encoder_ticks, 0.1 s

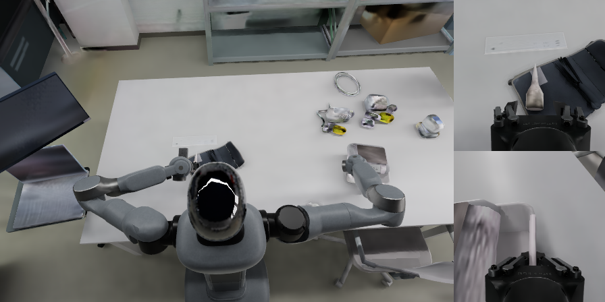R joints -165 -7 89 72 166 24 48, 309 -821 57, -1 -60 -80, -95 26 -18, 12. L joints 6 -32 55 -125 -123 19 -71, 446 153 133, 50 -5 -86, -10 -100 0, 65. Camera -196 -16 1339, 51 -2 -86, -6 -100 -1
174,1965,3061,2872,3941,2324,2592,12,2114,1685,2670,630,644,2260,1244,65

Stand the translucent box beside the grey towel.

205,1989,3072,2897,3903,2314,2633,0,2126,1691,2662,630,645,2238,1284,65
